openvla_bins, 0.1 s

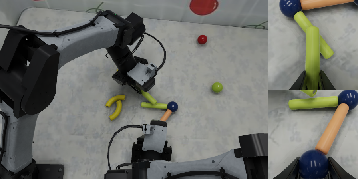R 53 143 645, 10 -39 91, 99 9 -7, 34. L 21 -2 692, 42 69 58, -69 66 -29, 16. Camera 678, -1 -41 -91

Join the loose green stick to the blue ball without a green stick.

128 128 128 128 128 128 59 127 134 128 127 131 134 3
